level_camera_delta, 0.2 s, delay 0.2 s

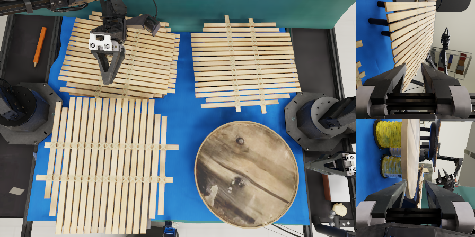R 421 672 22, -99 10 -9, -10 -100 -1, 28. L -139 539 223, -2 40 -92, -1 -92 -40, 23. Camera 791, 5 97 23, 100 -5 0

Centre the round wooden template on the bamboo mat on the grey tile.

R499508502500500500499 L496499507505495501501
